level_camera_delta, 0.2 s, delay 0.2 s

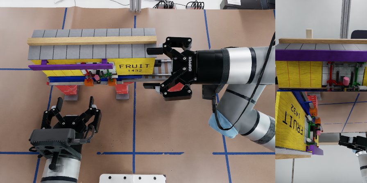R 20 373 196, -97 23 10, -10 -1 -99, 88. L -173 492 161, -2 26 97, 100 -1 2, 88. Camera 806, 1 94 35, 100 -1 0

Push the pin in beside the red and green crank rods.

done
